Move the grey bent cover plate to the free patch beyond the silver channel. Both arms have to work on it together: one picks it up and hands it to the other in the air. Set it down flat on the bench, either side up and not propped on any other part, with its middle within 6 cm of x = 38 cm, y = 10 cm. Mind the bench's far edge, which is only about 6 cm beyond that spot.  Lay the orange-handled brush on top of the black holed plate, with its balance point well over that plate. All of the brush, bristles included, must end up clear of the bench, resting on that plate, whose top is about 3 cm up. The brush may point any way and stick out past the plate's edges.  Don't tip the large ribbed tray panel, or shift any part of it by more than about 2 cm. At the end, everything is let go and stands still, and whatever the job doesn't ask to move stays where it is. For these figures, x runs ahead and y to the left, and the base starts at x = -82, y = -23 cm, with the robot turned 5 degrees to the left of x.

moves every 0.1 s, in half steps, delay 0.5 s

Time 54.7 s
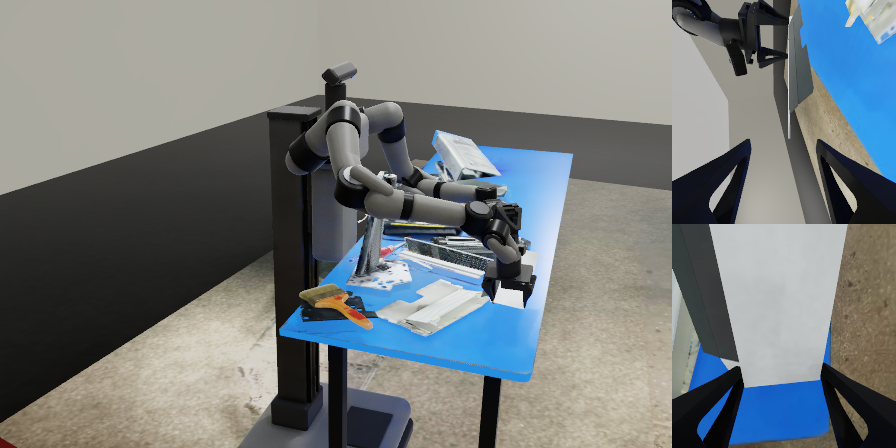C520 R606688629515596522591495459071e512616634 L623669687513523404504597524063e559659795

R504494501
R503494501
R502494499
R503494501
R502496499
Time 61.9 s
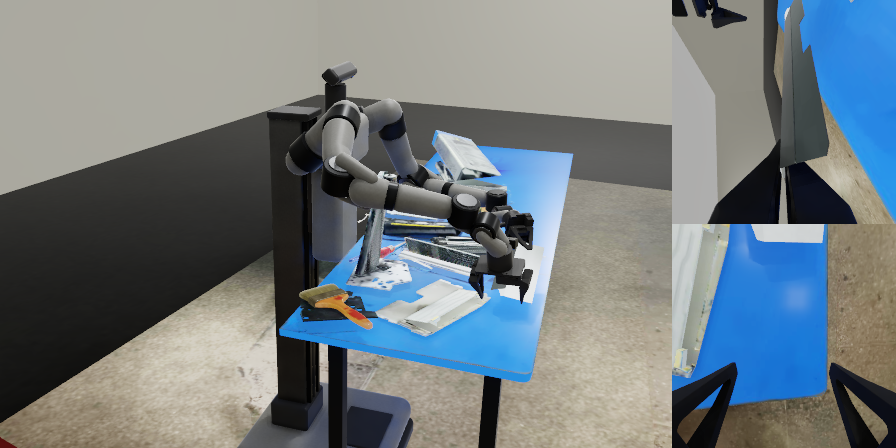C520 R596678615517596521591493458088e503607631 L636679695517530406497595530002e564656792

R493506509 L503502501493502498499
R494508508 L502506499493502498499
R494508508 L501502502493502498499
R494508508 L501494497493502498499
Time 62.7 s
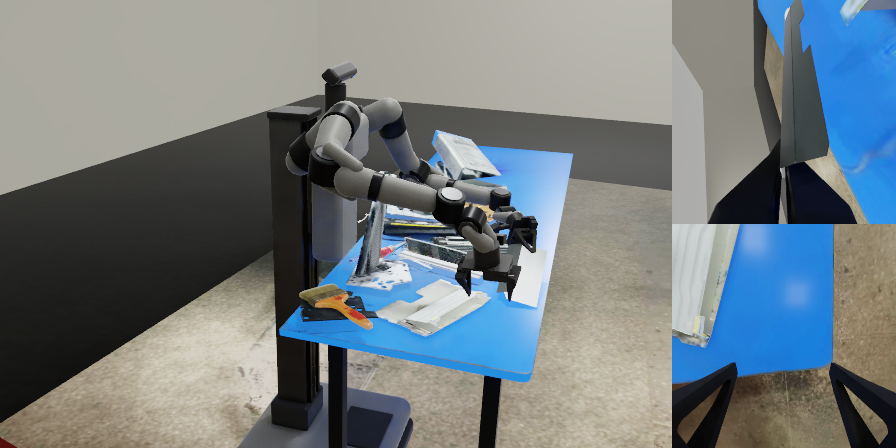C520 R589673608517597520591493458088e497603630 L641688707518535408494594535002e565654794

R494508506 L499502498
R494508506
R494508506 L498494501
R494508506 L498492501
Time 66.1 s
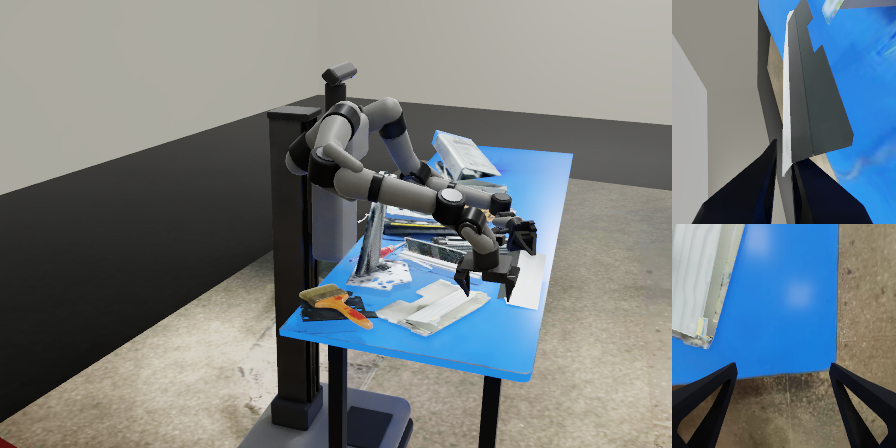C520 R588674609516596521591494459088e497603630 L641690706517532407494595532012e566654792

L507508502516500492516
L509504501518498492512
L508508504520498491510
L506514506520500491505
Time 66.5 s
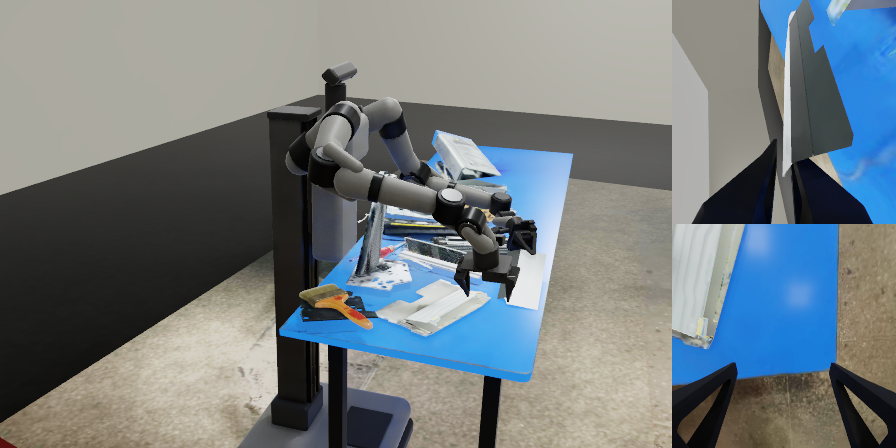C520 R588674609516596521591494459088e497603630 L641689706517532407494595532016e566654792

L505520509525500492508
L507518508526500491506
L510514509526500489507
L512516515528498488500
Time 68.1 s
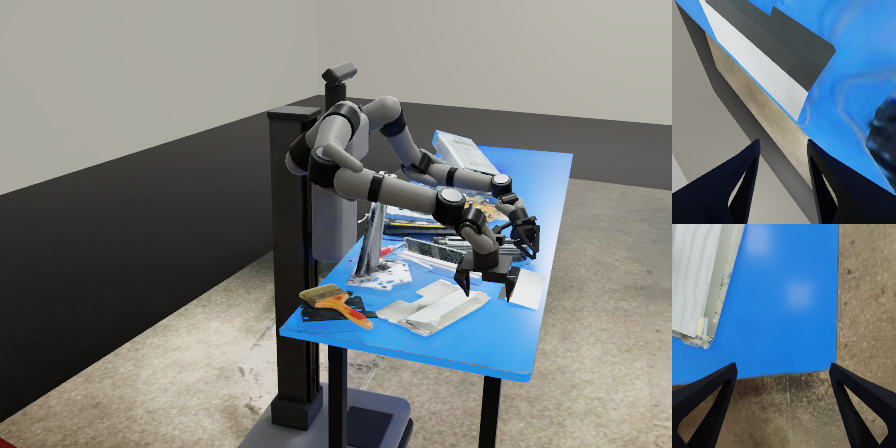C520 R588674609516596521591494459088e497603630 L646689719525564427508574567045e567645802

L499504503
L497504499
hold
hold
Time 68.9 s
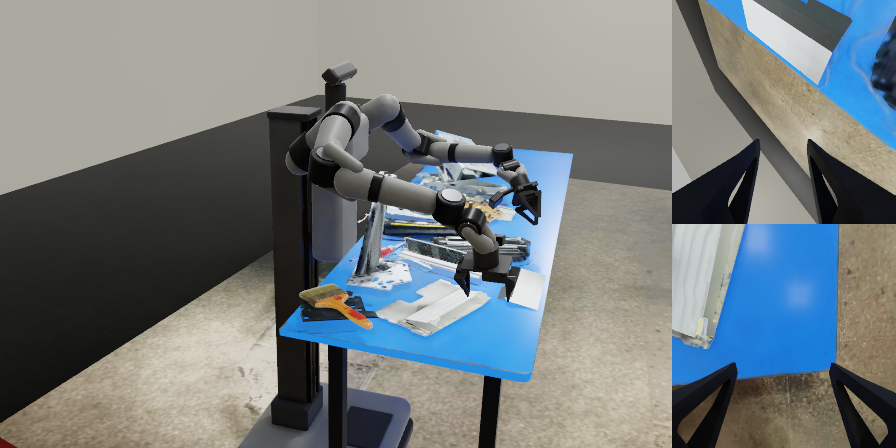C520 R588674609516596521591494459088e497603630 L647670726526564428509573568045e568635811

hold
hold
hold
hold
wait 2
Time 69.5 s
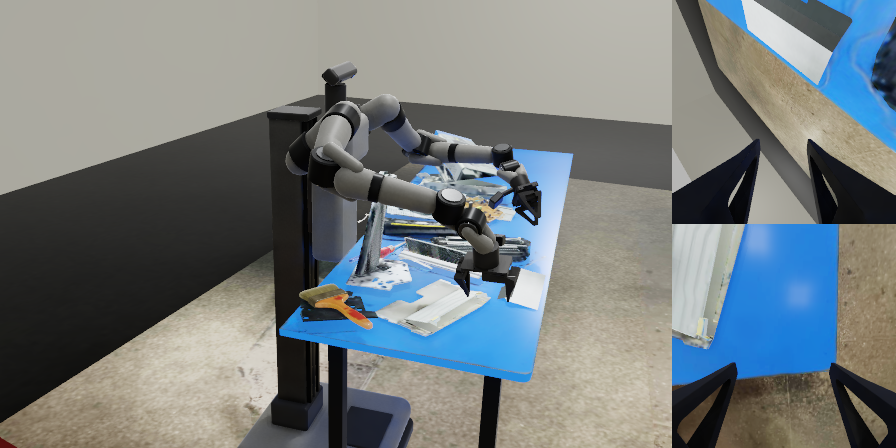C520 R588674609516596521591494459088e497603630 L647670726526564428509573568045e568635811

done
